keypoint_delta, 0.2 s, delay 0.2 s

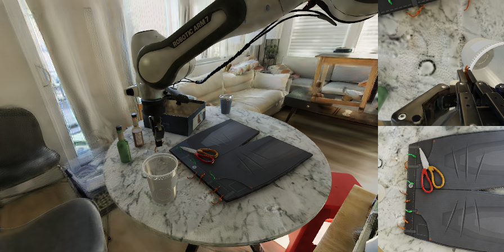R -118 341 548, 1 100 -2, 36 -3 -93, 7. Camera 515, -1 45 89, 100 3 0

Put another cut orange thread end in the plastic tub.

R512502434498499500497500514
